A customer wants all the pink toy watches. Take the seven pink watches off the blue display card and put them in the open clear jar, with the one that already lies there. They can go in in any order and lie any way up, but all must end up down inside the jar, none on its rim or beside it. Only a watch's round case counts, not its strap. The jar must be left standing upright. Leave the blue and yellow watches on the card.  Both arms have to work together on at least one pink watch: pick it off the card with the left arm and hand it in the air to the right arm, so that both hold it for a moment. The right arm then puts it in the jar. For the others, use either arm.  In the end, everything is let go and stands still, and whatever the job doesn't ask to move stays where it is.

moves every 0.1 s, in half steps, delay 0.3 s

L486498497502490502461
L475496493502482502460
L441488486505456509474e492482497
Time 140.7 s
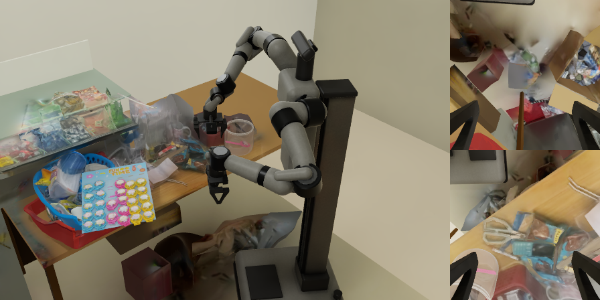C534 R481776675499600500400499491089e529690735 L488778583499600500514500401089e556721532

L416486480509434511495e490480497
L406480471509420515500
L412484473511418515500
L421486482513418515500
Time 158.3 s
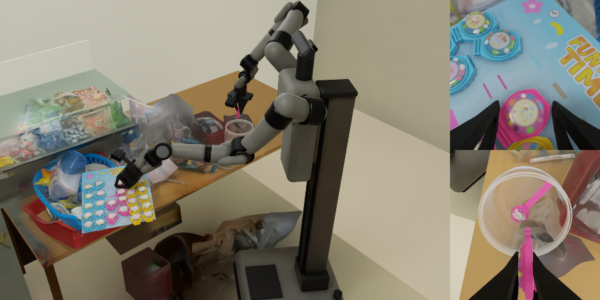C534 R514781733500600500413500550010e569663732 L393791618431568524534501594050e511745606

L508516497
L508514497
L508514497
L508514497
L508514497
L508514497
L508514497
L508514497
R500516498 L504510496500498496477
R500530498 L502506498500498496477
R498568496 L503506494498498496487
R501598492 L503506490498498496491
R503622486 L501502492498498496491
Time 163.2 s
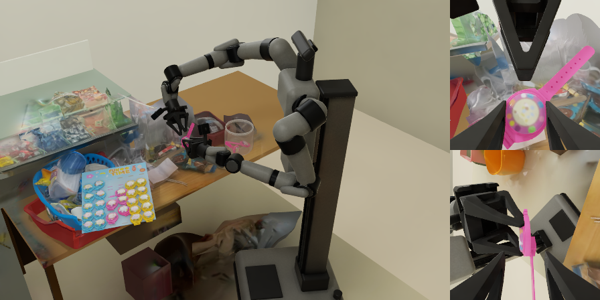C534 R453767669536566434443572540037e509701722 L455772665434506575574522564037e570774594

R498496498 L492472497501500506490
L492478497
L494486499
L496490500
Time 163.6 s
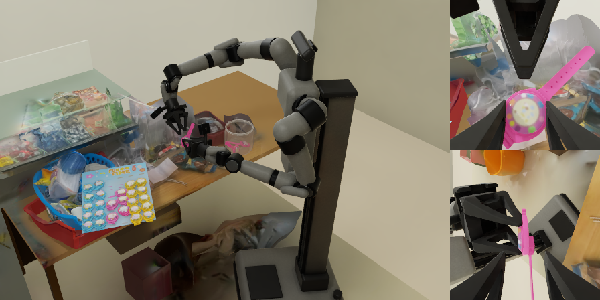C534 R452766670536566434443571540037e509700722 L455771665434505575573523564037e570774594

L498492500
L498494500
hold
hold
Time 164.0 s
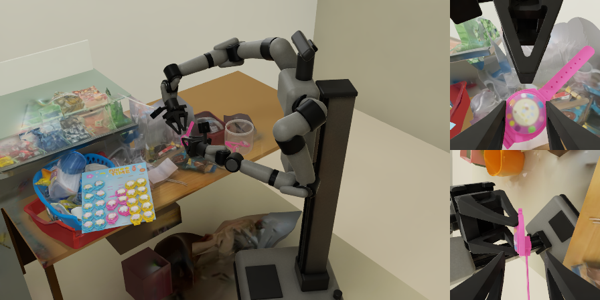C534 R452766669536566434442571540037e509700722 L455770665433504575573524564037e570774594

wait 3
R507504489
R512510477
R522522464
R526536460
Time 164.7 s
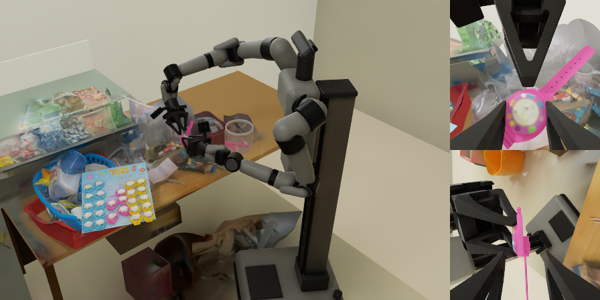C534 R452766669535566434442571540037e509700722 L455769665433504574573524564037e569774594

R525534468
R516522479
R505508494500500498463
R502502498500500498463
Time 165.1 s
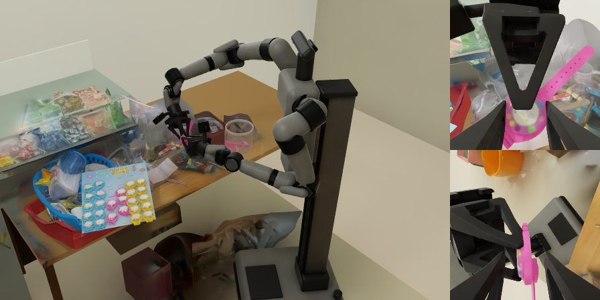C534 R456770662535567434441570540037e509702722 L455769665433504574573524564037e569774594

R502502500500500498477
R502500500500500498491
R502500500498500498491
R502500500498500498491
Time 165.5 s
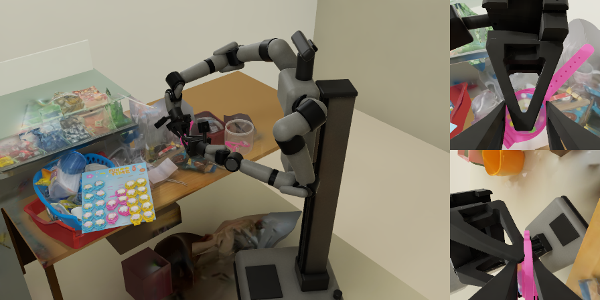C534 R457772660536567434441570540010e509704721 L455769664433504574573524564037e569774594

hold
hold
L500502500500500500520
L500502500500500500520
L500502500500500500515
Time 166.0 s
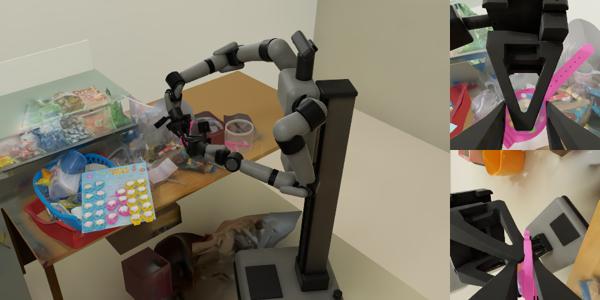C534 R457772660536566434441571540010e509704721 L455769665433504574573524564037e569774594

hold
hold
hold
hold
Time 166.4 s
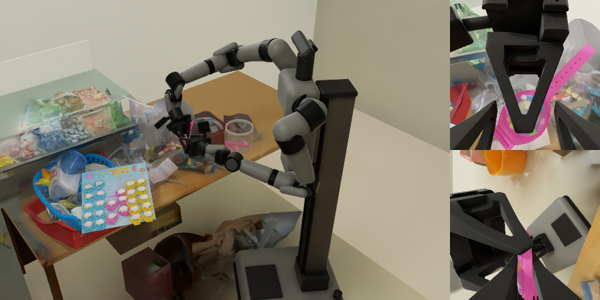C534 R457772660537566434442572539010e509704721 L455769665433504574573524564055e569774594

R493492511 L505510488
R488482519 L510520479
R488468545506500505491 L493530451497498494500
R488454561507498509491 L477534431493496485500
R520470586515496514491 L439516410488492477500
R555496592521494514491 L415498403483492470500
